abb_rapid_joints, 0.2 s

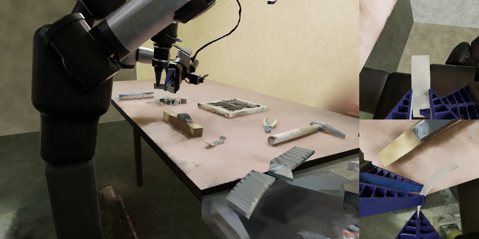R joints 50 -162 -97 -109 -127 70 20, 280 15 170, 6 24 -97, -51 -82 -24, 1. L joints 92 173 103 -57 168 98 97, 307 3 162, -63 -74 -24, -9 -23 97, 22. Camera -108 -840 328, 47 83 -30, 87 -49 0
T_ROB_R: MoveAbsJ [50.1,-161.7,-97.0,-109.4,-127.2,69.7,20.5], vmax, fine, tool0;
T_ROB_R: g_MoveTo 1.2;
T_ROB_L: MoveAbsJ [92.3,173.3,103.2,-57.5,168.2,97.7,96.8], vmax, fine, tool0;
T_ROB_L: g_MoveTo 21.9;

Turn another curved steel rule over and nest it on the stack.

T_ROB_R: g_MoveTo 16.4;
T_ROB_L: MoveAbsJ [92.3,173.1,103.2,-58.1,168.2,97.4,96.8], vmax, fine, tool0;
T_ROB_L: g_MoveTo 0.0;
